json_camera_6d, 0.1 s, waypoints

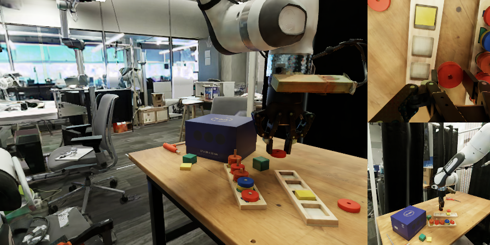R 226 64 523, 0 97 23, -100 -1 1, 35. Camera 269, -3 -98 -20
{"arm": {"position": [0.226, 0.064, 0.523], "rotation": [-0.015, 0.226, -0.974, -1.000, -0.008, 0.014], "gripper": 0.035}}

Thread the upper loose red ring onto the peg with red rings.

{"arm": {"position": [0.152, 0.059, 0.565], "rotation": [-0.082, 0.203, -0.976, -0.996, 0.008, 0.085], "gripper": 0.000}}
